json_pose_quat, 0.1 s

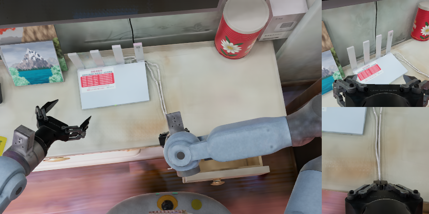R 353 -31 372, 33 6 -94, 18 -98 0, 3. L 401 237 558, 68 -39 -62, -50 -87 0, 103. Camera 122 14 1558, 26 -1 -97, -5 -100 0
{"right": {"position": [0.353, -0.031, 0.372], "rotation": [0.013, -0.981, -0.089, -0.172], "gripper": 0.003}, "left": {"position": [0.401, 0.237, 0.558], "rotation": [0.113, 0.869, -0.231, 0.423], "gripper": 0.103}}

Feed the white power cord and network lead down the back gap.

{"right": {"position": [0.377, -0.031, 0.400], "rotation": [0.024, -0.974, -0.114, -0.194], "gripper": 0.000}, "left": {"rotation": [0.112, 0.869, -0.232, 0.423], "gripper": 0.104}}
